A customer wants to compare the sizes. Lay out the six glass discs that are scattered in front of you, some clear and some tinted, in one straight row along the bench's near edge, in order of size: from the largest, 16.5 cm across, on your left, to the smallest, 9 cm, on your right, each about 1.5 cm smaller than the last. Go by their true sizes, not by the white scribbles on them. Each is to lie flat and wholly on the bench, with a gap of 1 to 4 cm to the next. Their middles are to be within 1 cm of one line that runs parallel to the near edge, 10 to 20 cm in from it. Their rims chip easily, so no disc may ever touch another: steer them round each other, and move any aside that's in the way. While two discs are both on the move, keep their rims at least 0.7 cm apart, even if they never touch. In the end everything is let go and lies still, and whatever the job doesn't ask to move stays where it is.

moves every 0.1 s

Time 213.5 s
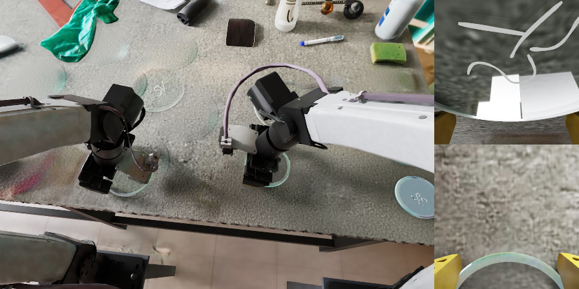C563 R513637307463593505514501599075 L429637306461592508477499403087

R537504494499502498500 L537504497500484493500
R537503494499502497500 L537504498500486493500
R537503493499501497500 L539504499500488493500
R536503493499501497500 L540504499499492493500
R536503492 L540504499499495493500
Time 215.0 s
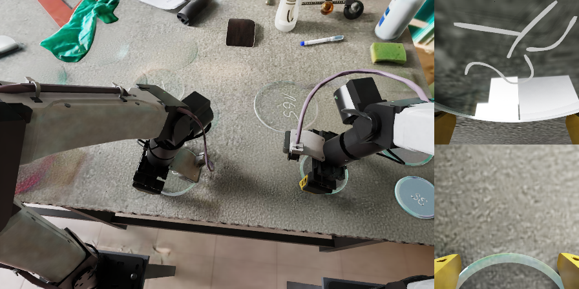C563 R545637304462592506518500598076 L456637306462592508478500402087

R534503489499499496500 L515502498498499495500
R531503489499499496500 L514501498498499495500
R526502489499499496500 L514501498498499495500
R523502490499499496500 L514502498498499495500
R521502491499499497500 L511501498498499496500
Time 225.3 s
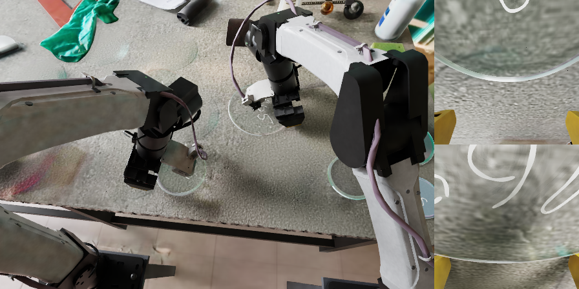C563 R543637347536593502497500600094 L454631306466594505483499401087

R492503497498499503500
R493503497498499503500
R493503497498499503500
R493504497498499503500
R493503497498499503500
R493503497498499503500
R501490500500500499500 L500506501
R508477504503500496500 L500512501
R516465509506500492500 L499517499
R518465513509500492500 L496516495497501502500
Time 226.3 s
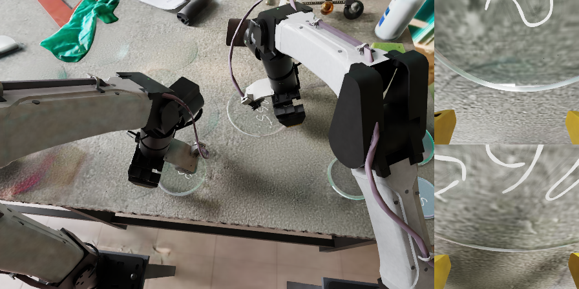C563 R542634346536593500496502600094 L455634308467594507483502401087

R520457515511500492500 L494516492496500502500
R523448514511501493500 L495516493497500502500
R525449511511504495500 L494513493497500502500
R526456508511507496500 L494510493497501502500
R534460498509515497500 L495507494497501502500
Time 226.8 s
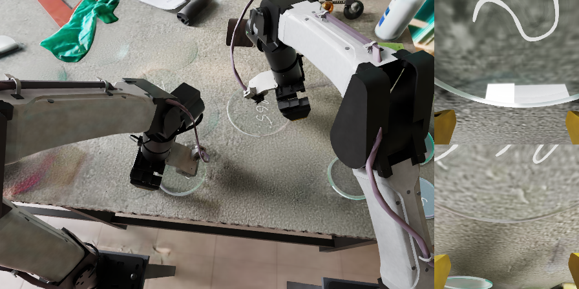C563 R545628346539592501498500600094 L455637307467594507483501401087

R543460491508522498500 L495506494497500502500
R547464486509527499500 L495506494497500502500
R547469483509529500500 L495505494
R544474482508529500500 L499505494
R542478483508529501500 L504505495
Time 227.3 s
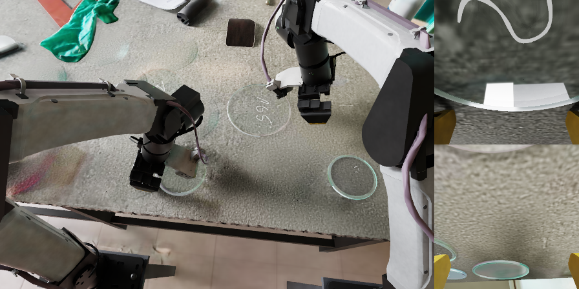C563 R558624338537592488529501596094 L454638306466594506483500401087

R541480482508530501500 L512504495
R542480482509530500500 L519503494
R541479482509530500500 L528503494499500499500
R541480482509529500500 L534503493499501497500
R541481482509529500500 L536504492498500496500
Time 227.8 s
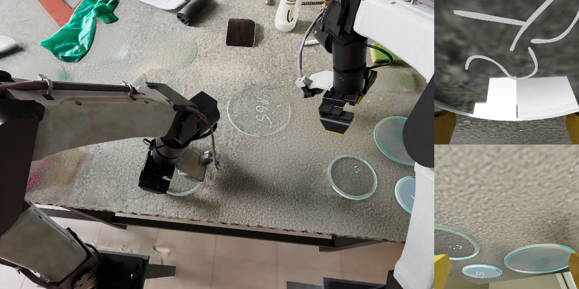C563 R572624328529593476561502579094 L460637306462592508480500402086

R541482481509529499500 L536504492498499495500
R541482480509529498500 L537504491498498495500
R541482480509529498500 L538503490498498495500
R541482479509529498500 L538504490498497495500
R541483479508528498500 L538504490498496495500
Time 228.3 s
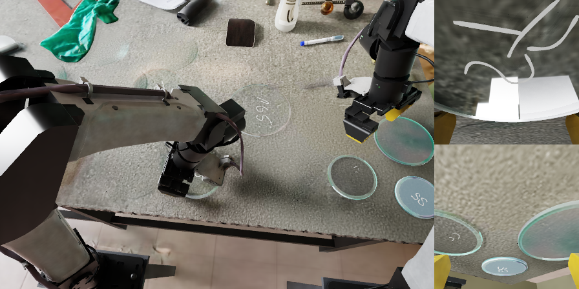C563 R585624319517594470585502552094 L470637304461592509478500402087

R541483478508528497500 L537504490498495495500
R541484478508528497500 L538504490498495495500
R540489475506528497500 L538504491498494495500
R540494473504528497500 L538504491498494495500
R529494481504520496500 L529504492498495495500
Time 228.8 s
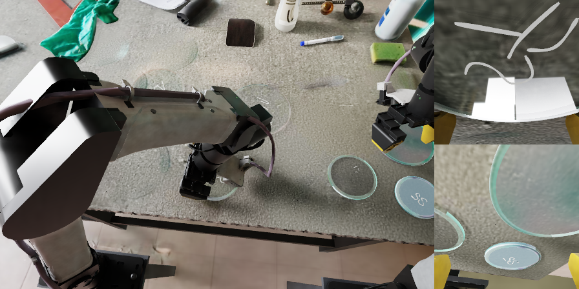C563 R598625309504594466598503520094 L481637302461592507482500402087

R526500481503518496500 L528504492498495495500
R526505479502518496500 L529504492498494496500
R524503479501516497500 L529504493498494496500
R522503480500514496500 L531504492499494496500
R518505483499511496500 L533504492499494496500
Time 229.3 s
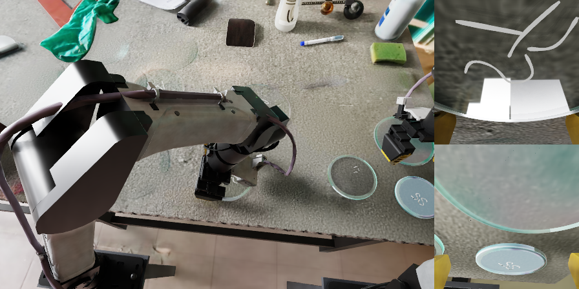C563 R603631303497593464600504502094 L487637301462592505486500401087

R514501487500508496500 L536504492499493496500
R513497491500505496500 L537504492499492496500
R511495494501503496500 L537505493499491496500
R511495496501503496500 L537505494499491495500
R511494496501503495500 L537505494499490495500
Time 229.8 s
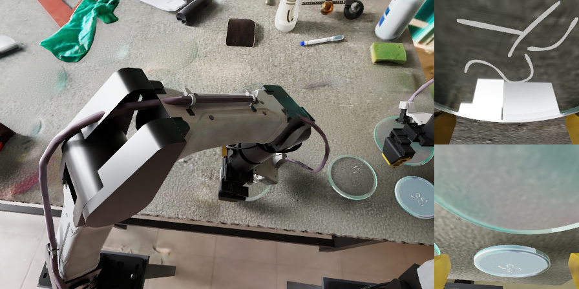C563 R604632301494593463600505497094 L499637300462593502494500400087

R512494496502502495500 L537505494499490495500
R511494496501502496500 L536505495499490496500
R508493497501501496500 L536505495499490496500
R506493500502500496500 L534506495500491495500
R504494501501499497500 L533506496500491495500
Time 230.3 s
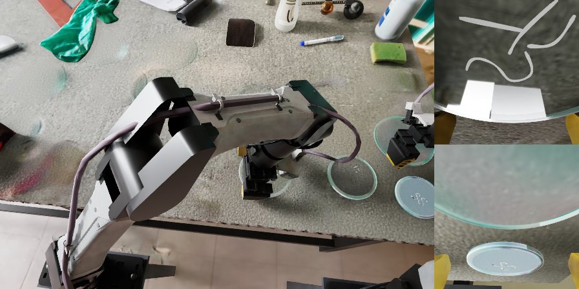C563 R606632300496593464600502494094 L510637301465594499504500400087

R502497500 L531506496500492496500
L529506496500492496500
L522506496500494497500
L520506496500495497500
L518506497500496498500
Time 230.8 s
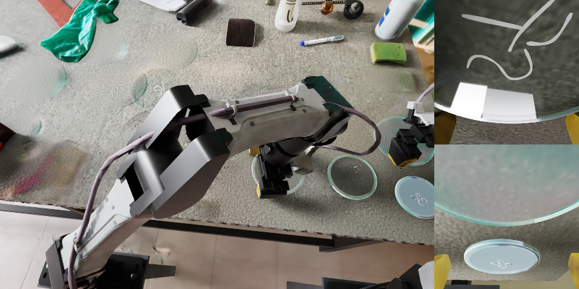C563 R606631300497593464600501495094 L517637301468595496511500401087

L518506497500497498500
L517506497500497498500
L516506496
L515507496
L513504496
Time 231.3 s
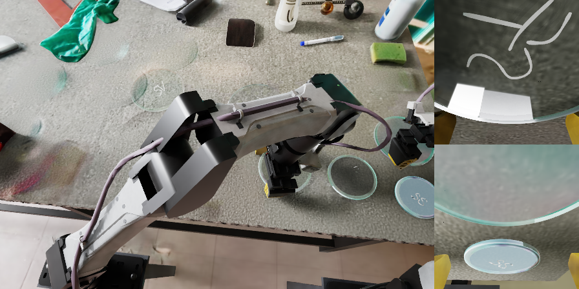C563 R606631300497593464600501495094 L521638302469595496514500401087

L512501496
L510501496
L508502496
L506502496
L506502496
L506502496
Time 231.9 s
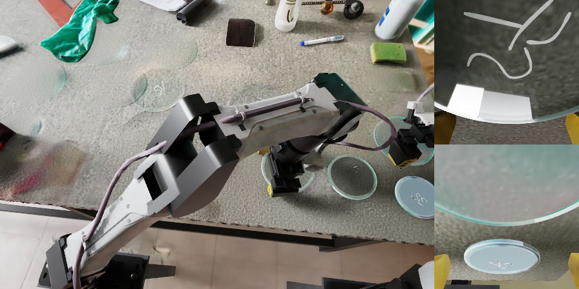C563 R606631300497593464600501495094 L523638302470595496514500401087

L506502496
L505502497
L503502497
L502502498
L501502499
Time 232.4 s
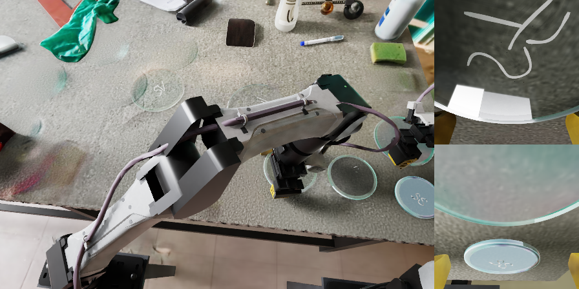C563 R606631300497593464600501495094 L524637301470595496514500401087

L501502499
hold
hold
L494483500501500499507
L488465501502500499507
L483453501503500498500
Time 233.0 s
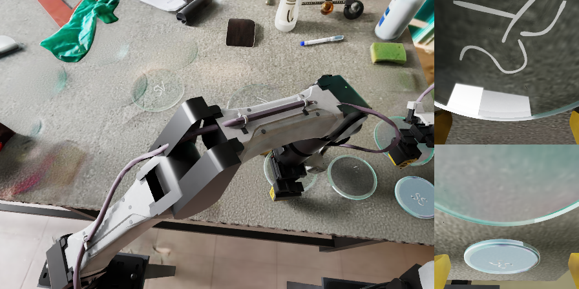C563 R606631300497593464600501495094 L522636300469595495514499401093

L481441501505500496500
L490444511506499491500
L496455518506498489500
L503467529505496487500
L507470541506495484500
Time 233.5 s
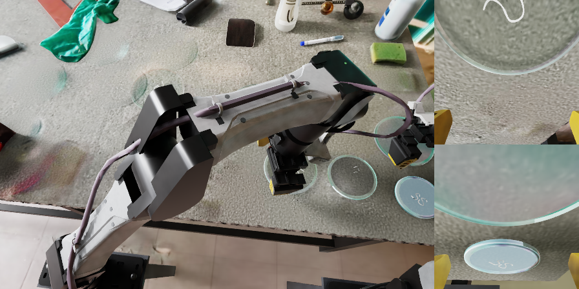C563 R606631300497593464600501495094 L522625302477597497517501401093

L508469541506495483500
L509474541506496483500
L511477541506496482500
L510478537506497484500
L508478539506497485500
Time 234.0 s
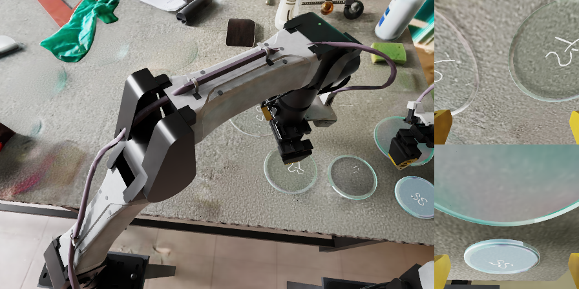C563 R606631300497593464600501495094 L528621317498600502526502403093

L511479542506496483500
L509482537506497485500
L507486538505496486500
L508487540506496485500
L507487536505497487500
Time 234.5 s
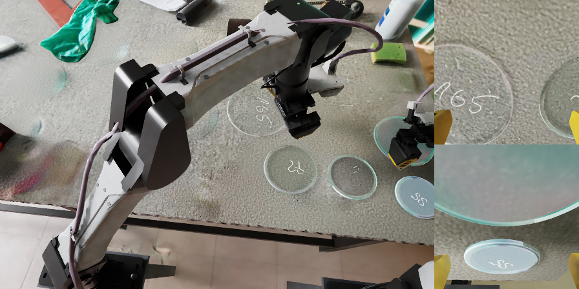C563 R606631300497593464600501495094 L535618330520598510532503405093

L505486537505496487500
L509485541507495485500
L507485537506496486500
L505490537505495487500
L507495541505494486500
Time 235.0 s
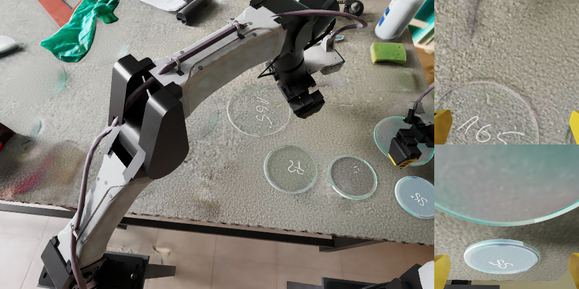C563 R606631300497593464600501495094 L542618343537591518537503407093

L504496535504494489500
L500504530503494492500
L501506528503494492500
L499509526503495493500
L493516521500495496500
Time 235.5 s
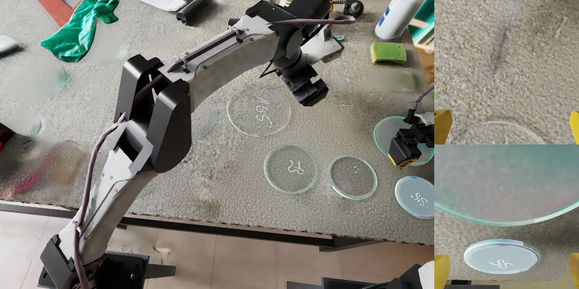C563 R606631300497593464600501495094 L548621353549584525542502409093

L489516516499496499500
L488513513499496500500
L489509512500496500500
L489507511500497500500
L488508511499497500500
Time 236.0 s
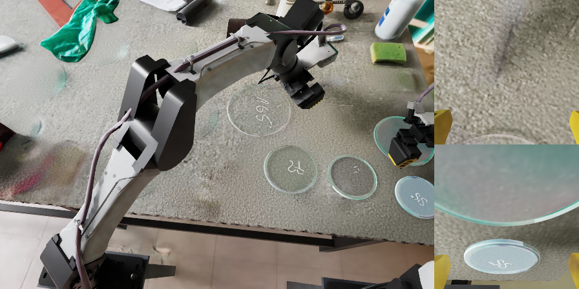C563 R606631300497593464600501495094 L548627355550583524544500410093

L488509511499497501500
L488509511500497501500
L488507512500497501500
L488503511501497500500
L488500511501497500500
